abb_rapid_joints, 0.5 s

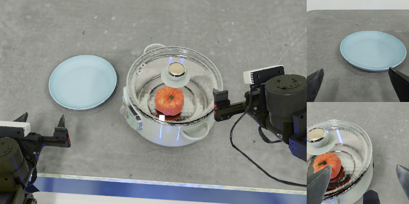R joints 38 52 42 -20 12 11, 276 -142 208, 78 35 -52, 36 -93 -8, 88. L joints 1 2 0 -14 3 0, 235 299 97, 95 -2 -30, -1 -100 1, 88. Camera -114 14 753, 53 3 -85, 6 -100 1
T_ROB_R: MoveAbsJ [37.9,51.8,41.8,-20.1,12.0,11.4], vmax, fine, tool0;
T_ROB_R: g_MoveTo 87.8;
T_ROB_L: MoveAbsJ [1.3,2.2,-0.3,-13.7,2.7,0.2], vmax, fine, tool0;
T_ROB_L: g_MoveTo 87.8;

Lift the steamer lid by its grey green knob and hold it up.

T_ROB_R: MoveAbsJ [41.7,71.6,64.7,-33.7,6.5,6.1], vmax, fine, tool0;
